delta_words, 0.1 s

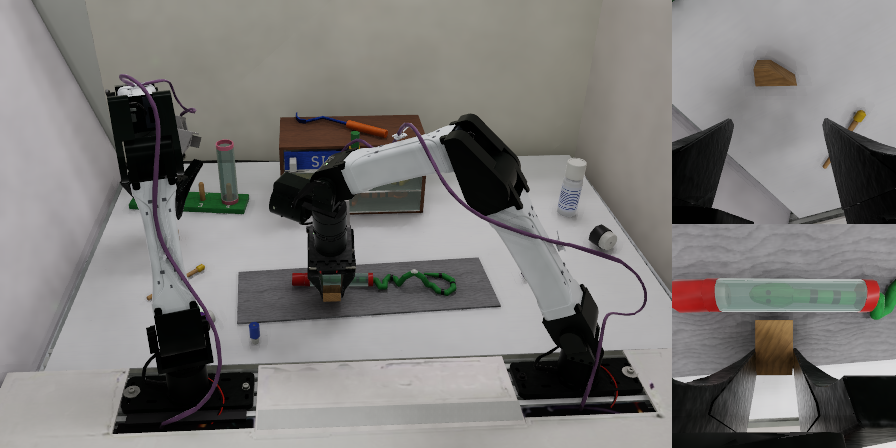R -7 787 982, 2 94 33, 100 -2 1, 32. L -349 732 1176, 15 95 29, 90 -1 -44, 84. Camera 822, 0 55 84, 100 0 0

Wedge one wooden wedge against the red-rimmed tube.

R down 11 away 11 tipaway 0 close 32 L right 0 tipaway 0 open 1
